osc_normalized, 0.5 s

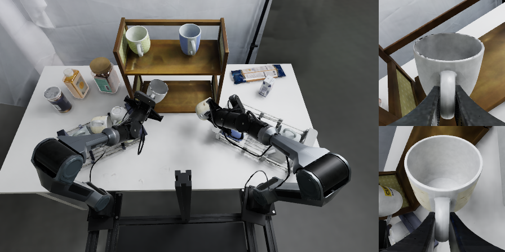R 298 -115 169, 58 45 -67, -46 -50 -73, 13. L 383 124 165, 89 -24 -38, -39 -85 -37, 13. Camera -162 -22 900, 49 -2 -87, -2 -100 0

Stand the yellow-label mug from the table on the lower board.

[0.266, 0.172, -0.169, -0.390, -0.293, 0.237, 1.00, 0.239, -0.001, -0.156, -0.268, -0.101, 0.476, 1.00]
